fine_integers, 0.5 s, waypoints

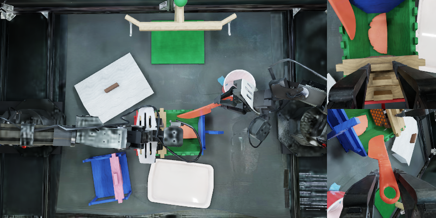R 68 -143 178, -10 76 -64, 36 63 69, 21. L -17 25 124, 0 -43 -90, -100 0 0, 33. Camera 5 0 900, 7 2 -100, -1 -100 -2
6840,-14319,17767,-4244,-26103,-11800,2083,-1742,2518,12436,19810,-19717,4429,3331

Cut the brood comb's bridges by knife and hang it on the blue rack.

5185,-14712,21682,-3410,-28086,-10330,0,-2132,2517,18841,19625,-19705,4501,0
